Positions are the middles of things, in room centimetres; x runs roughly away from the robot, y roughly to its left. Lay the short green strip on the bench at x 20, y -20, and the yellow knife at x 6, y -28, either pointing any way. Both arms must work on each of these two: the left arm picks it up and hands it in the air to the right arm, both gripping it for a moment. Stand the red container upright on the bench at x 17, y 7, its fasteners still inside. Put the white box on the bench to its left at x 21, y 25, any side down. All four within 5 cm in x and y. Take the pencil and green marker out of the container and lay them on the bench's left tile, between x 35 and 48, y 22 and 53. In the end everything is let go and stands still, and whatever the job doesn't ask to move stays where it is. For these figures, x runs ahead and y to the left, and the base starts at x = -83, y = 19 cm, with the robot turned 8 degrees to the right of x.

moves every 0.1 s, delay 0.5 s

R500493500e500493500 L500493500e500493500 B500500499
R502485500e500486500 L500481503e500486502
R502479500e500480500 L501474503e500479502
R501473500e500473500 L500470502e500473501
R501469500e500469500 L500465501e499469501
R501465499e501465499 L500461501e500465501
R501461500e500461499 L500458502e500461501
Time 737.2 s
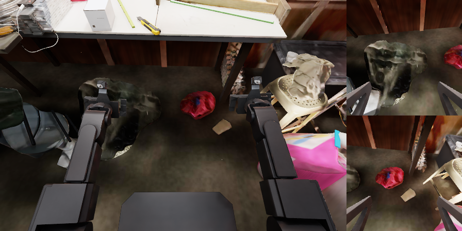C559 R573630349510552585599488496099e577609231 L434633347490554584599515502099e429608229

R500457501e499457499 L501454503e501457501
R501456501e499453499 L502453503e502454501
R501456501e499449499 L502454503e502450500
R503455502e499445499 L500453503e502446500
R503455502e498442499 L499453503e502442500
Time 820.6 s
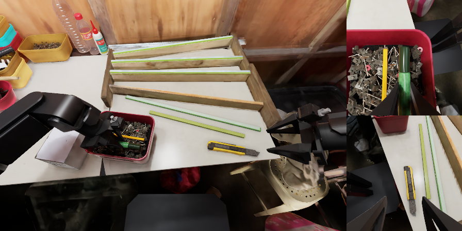C558 R558595286432570520529501596053e643530229 L457613292551586489485497401015e379567247

L440499539500473502490
L440500538499473502490
L437503535499473503490
L436505533499474502490
L432514526499475502490
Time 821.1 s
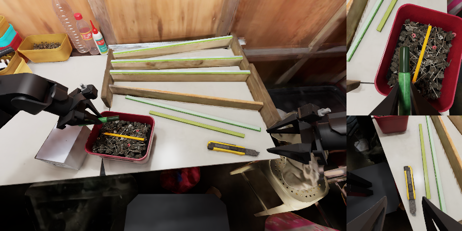C558 R558595286432570520529501596053e643530230 L439606309551585509519499402015e373559244

L430522521499475502490
L432525516499475501490
L435528513499476501490
L442524511498479501490
L453522511498482499490
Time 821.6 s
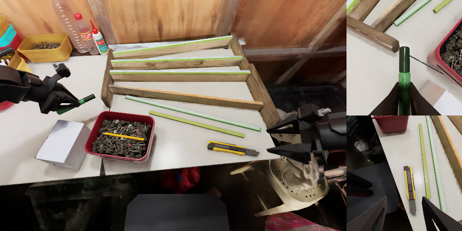C558 R558595286432570520529501596053e643530230 L414609327542586529559499419015e372557241

L468517511500488499490
L475510513502491500490
L483508511502494500490
L489510508501497500490
L493511506
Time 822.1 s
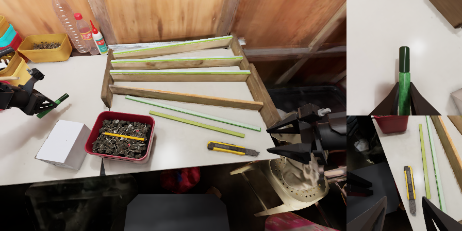C558 R558595286432570520529501596053e643530230 L384623333526587541585499447015e372559241

L494511507
L494503507
L497503503
L499502501
L499502500
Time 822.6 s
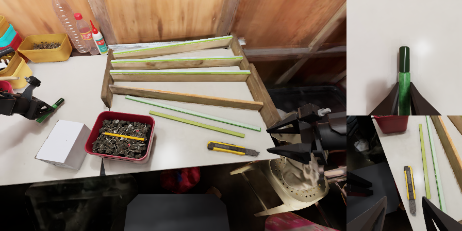C558 R558595286432570520529501596053e643530230 L375633335522587544590500456015e375562245

L500502500
L499502500
L500502500
L500502499
hold
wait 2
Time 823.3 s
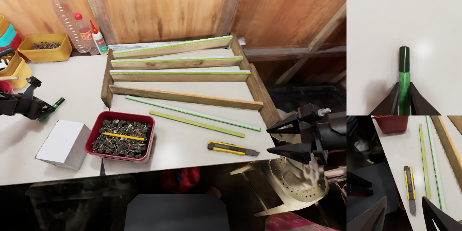C558 R558595286432570520529501596053e643530230 L374633337522586546590500456015e376562247

L501500500499500500528
L501499500500500499528
L501498501501500499522
L500500500500500500505 B500500500
hold
hold
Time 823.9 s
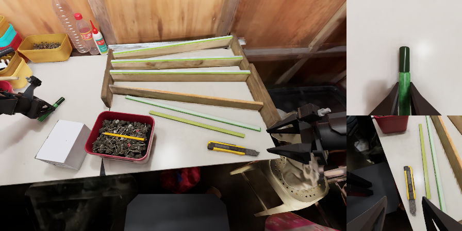C558 R558595286432570520529501596053e643530230 L374634338522587545590500457018e376562248

hold
hold
hold
hold
hold
